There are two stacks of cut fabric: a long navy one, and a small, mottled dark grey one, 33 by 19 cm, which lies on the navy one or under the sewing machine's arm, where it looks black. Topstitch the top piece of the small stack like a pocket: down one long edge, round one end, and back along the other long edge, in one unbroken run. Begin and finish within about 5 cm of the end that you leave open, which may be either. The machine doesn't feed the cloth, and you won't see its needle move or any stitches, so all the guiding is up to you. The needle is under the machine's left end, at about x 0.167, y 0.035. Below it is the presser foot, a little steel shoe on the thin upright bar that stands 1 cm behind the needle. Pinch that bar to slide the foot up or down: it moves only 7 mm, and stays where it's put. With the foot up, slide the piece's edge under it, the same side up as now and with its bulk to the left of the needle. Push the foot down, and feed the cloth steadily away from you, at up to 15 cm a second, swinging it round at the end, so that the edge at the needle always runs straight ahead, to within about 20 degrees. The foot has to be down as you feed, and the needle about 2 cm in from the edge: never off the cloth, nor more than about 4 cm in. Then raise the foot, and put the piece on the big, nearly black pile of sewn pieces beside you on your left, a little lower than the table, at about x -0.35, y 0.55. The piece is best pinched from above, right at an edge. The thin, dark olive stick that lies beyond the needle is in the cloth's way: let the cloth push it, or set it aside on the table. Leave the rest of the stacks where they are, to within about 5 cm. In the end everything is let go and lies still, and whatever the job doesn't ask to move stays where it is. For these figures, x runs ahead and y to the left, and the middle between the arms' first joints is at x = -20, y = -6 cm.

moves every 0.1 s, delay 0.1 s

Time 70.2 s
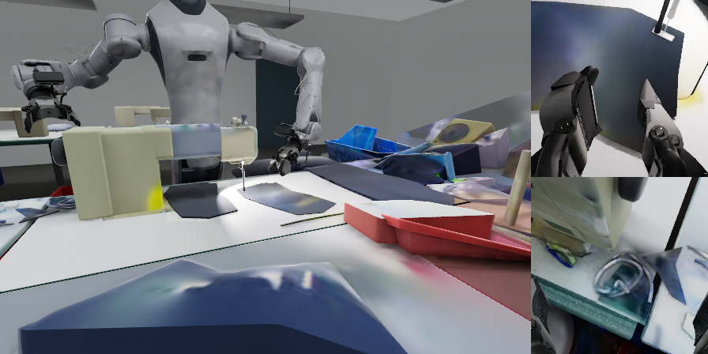C516 R347519453556559442428499430121e314472567 L506562486444546431422498563030e549464569

L478504490493516506500
L472504486493516507500
L469505484494515508500
L479505491497509505500
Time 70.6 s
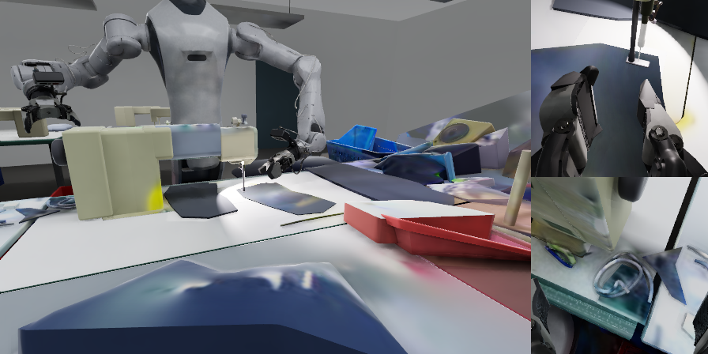C516 R347519453556559442428499430121e314472567 L496562481425532442439498579030e543473560

L482507492498505503500
L481507493498505503500
L478505492498505503500
L488504496
